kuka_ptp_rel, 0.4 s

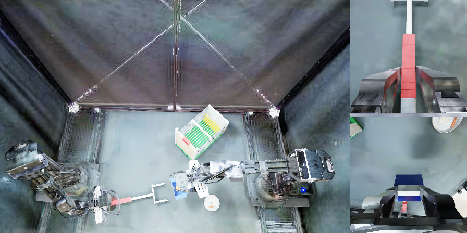R joints -2 -4 25 10 46 -23, -16 -70 160, -11 39 -91, -96 -28 0, 38. L joints -64 -8 74 78 45 -147, -86 262 36, 17 -69 -70, -97 -23 0, 19. Camera -175 7 1144, 44 -1 -90, 2 -100 2

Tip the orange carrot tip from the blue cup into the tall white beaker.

R: PTP_REL {A1 3.23, A2 -8.36, A3 -1.38, A4 -2.89, A5 17.24, A6 17.43}
R: GRIP(27.1)
L: GRIP(0.0)
